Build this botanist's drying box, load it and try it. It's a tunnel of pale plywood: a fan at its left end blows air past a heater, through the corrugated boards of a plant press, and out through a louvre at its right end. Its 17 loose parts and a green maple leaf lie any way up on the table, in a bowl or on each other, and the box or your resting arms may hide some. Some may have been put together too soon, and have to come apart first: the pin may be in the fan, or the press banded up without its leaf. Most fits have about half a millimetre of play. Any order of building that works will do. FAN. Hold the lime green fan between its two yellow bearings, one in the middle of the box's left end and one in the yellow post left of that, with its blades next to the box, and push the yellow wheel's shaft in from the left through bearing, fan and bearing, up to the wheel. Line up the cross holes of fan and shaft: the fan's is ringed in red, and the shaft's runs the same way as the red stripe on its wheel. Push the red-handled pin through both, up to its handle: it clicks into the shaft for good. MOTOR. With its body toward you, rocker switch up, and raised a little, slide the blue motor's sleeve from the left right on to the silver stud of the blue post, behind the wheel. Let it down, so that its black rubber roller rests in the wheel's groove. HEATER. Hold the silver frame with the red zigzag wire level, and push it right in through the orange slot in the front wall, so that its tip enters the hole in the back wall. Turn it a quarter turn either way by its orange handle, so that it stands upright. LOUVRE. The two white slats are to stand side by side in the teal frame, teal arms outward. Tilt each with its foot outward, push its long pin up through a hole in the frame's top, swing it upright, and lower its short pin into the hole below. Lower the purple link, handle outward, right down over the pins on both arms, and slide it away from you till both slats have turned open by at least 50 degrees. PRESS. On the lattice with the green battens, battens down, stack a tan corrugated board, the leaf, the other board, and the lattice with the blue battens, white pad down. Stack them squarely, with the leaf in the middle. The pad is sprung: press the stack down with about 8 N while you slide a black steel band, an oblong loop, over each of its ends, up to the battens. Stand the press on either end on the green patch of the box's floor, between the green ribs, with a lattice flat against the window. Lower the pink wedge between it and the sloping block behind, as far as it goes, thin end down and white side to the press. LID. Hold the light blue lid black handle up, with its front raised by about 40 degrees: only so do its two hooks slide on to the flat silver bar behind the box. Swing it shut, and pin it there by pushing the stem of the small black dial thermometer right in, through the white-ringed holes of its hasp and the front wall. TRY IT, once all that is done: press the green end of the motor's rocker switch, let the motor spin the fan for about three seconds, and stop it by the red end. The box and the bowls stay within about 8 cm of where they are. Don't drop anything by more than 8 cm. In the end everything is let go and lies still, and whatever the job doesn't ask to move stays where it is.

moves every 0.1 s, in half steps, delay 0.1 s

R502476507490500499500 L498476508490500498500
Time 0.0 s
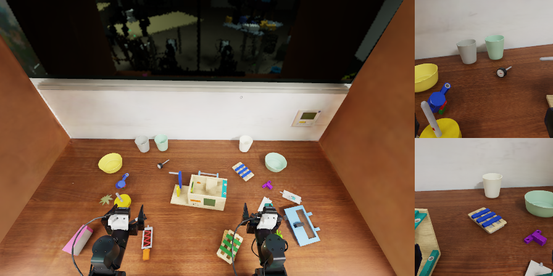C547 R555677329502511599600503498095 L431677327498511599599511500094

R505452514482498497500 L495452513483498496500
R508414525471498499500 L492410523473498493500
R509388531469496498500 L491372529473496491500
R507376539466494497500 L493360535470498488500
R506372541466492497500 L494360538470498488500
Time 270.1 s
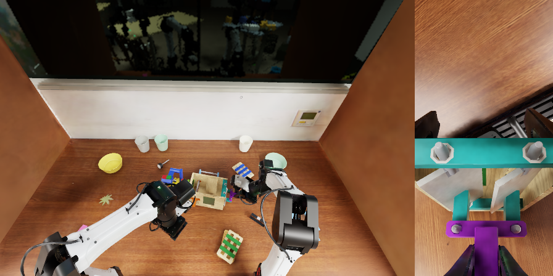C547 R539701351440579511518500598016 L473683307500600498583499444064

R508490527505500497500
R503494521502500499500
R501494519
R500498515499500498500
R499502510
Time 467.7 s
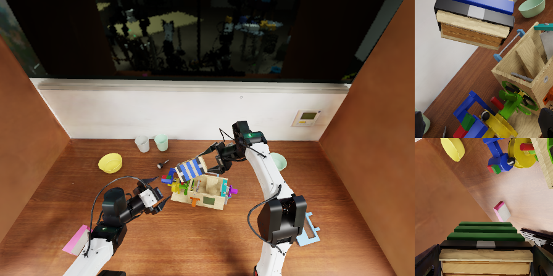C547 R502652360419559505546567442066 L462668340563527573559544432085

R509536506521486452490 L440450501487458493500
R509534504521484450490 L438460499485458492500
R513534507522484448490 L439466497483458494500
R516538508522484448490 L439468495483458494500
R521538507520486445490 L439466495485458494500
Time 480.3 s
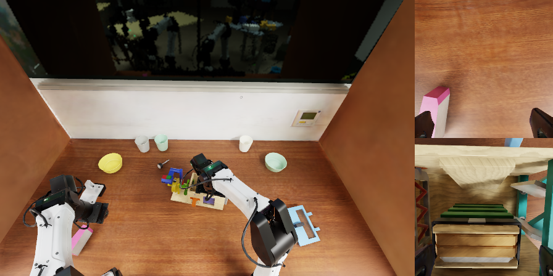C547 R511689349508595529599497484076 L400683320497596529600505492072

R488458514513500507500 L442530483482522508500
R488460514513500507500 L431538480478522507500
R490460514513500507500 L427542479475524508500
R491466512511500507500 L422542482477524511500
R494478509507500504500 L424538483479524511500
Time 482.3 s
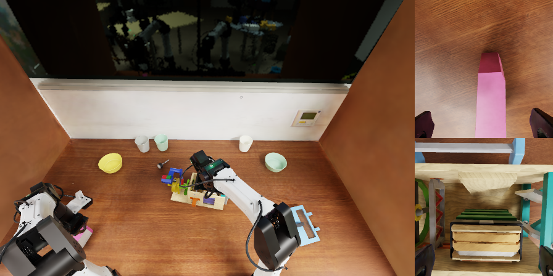C547 R509684351505594534599501484076 L377698312496600502595504469072

L512528486494502492500
L512528486494502492500
L512528485492502492500
L509522488494500492500
L506512493
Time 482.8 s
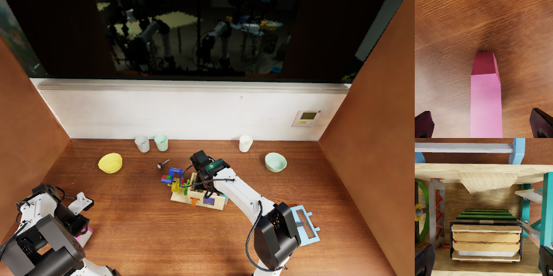C547 R509684351505594534599501484076 L378701311499600499595501468072

L503504497
hold
hold
L502516499
L503532497
L505528497
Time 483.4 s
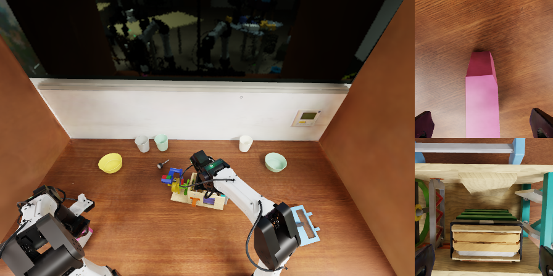C547 R509684351505594534599501484076 L378703311499600499595501469072

L505526497
L500522500
L500524500
L502522499
L500518500
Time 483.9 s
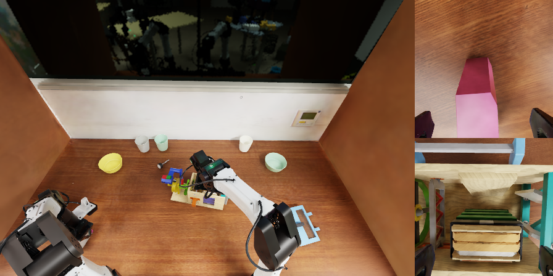C547 R509684351505594534599501484076 L379708310500600499595500469072

L500516502
L497516503
L497516503
L499512504
L500508502
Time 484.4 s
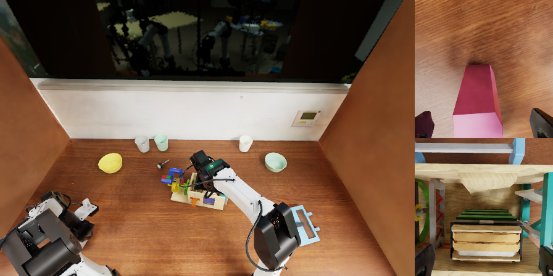C547 R509684351505594534599501484076 L379712310500600499595500469072

hold
hold
hold
L500500502502500500460
L500500502502500500460
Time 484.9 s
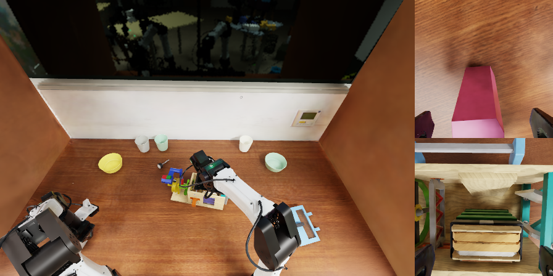C547 R509684351505594534599501484076 L379713310500600499595500469050

L500500500500500500468
L500498500500500500485
L500498502500500500490
L500498502500500500490
L500498502500500500490
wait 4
R505508489500492494500
R508516477503484488500
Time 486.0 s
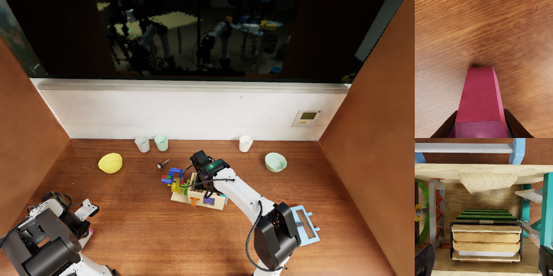C547 R509684351504594534599501484076 L379713310500600499595500469029

R508512469506472483500
R511506457510462478500
R510488459516456477500
R512484460519452476500
R514486460517452473505
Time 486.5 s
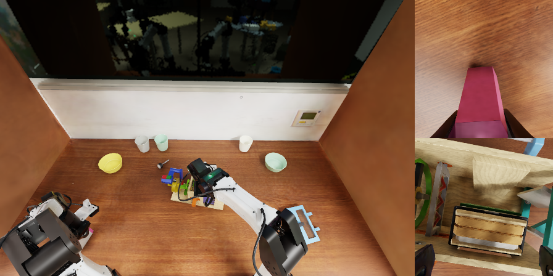C547 R508684347504590543600494502076 L379713310500600499595500469029

R514492460518452471505
R512494462518452471500
R514494460518450470500
R514494462516450469500
R514496462516452469500
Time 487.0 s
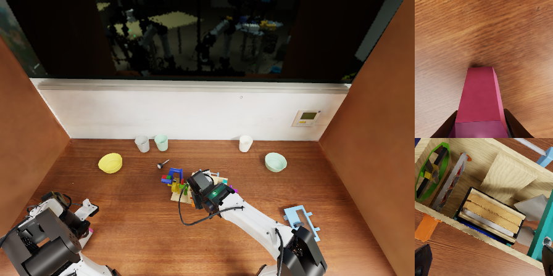C547 R508681341500583556594480529080 L378713311500600499595500469029

R512496462518452470505
R512500460518452470505
R512498462519452468500
R512500462517452467500
R511502464517452467500 L494470509505500503490
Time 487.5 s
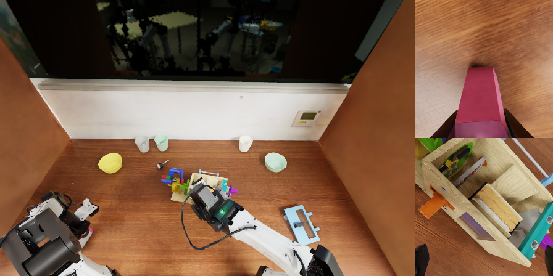C547 R507678335492573568576461552084 L378713311500600499595500469029

R511504466516454469500 L487442517510500509490
R509508471511464474500 L486438521512500511490
R506510469511462474505 L513436520509496506490
R503510466513458474505 L544440515504492499490
R503510464513456474500 L569452514500486492490
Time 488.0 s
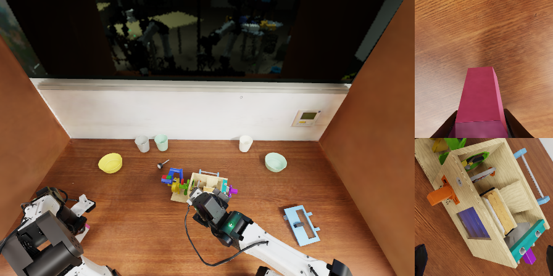C547 R507675330483567572556446563089 L380704312499600499595500469029

R503510466512458476500 L577460514500480492490
R502514468510460478500 L579468512501478490490
R500516467508462477500 L582474509499476489490
R498516467507464479500 L588480504497474487490
R496516468509464480500 L593484501493472486490
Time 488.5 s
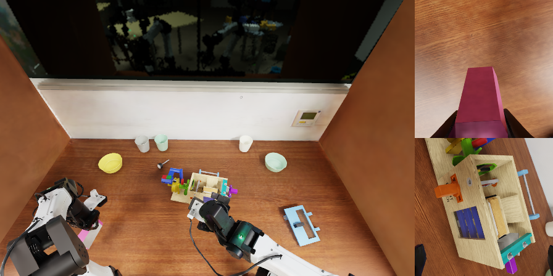C547 R507673326475562574537435566089 L394699314506600495597493477029

R499518473506470483500 L573490498495476488490
R499520473506470483505 L574486500497476487490
R497520470506468483505 L580480504497476487490
R496518468507464481500 L591474507498474485490
R496518474504472485500 L566480507499478489490
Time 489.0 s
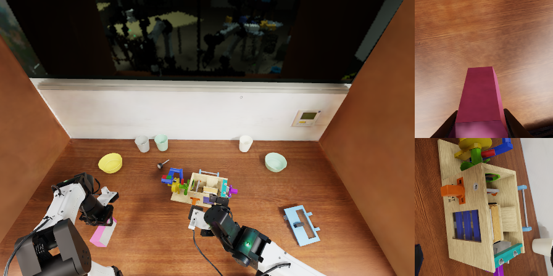C547 R507671323467558574520427566093 L411696315516598490598483490029

R496520474504470485500 L566480507499476489490
R495522470506468483500 L575478507497476487490
R496520468509466482500 L591474509496476484490
R497520472506472485500 L568476509499478487490
R497522472504470483500 L568476509497478487490
